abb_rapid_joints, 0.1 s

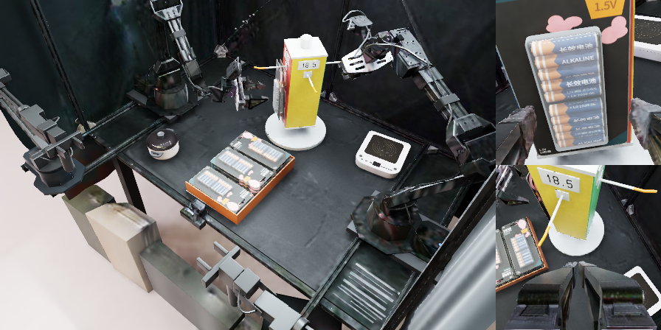R joints -26 -31 14 1 70 0, 131 -187 356, 23 55 -80, 92 -40 -1, 0. L joints -13 1 51 110 66 -137, 95 84 193, 73 -68 -11, -69 -72 -10, 55. Camera -758 -557 963, 53 44 -73, 64 -77 0
T_ROB_R: MoveAbsJ [-26.5,-31.1,13.9,1.5,70.3,-0.1], vmax, fine, tool0;
T_ROB_R: g_MoveTo 0.0;
T_ROB_L: MoveAbsJ [-13.4,0.9,50.7,109.9,66.4,-137.0], vmax, fine, tool0;
T_ROB_L: g_MoveTo 54.7;

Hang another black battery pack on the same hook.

T_ROB_L: MoveAbsJ [-14.2,-3.7,48.9,100.6,56.2,-121.7], vmax, fine, tool0;
T_ROB_L: g_MoveTo 55.1;
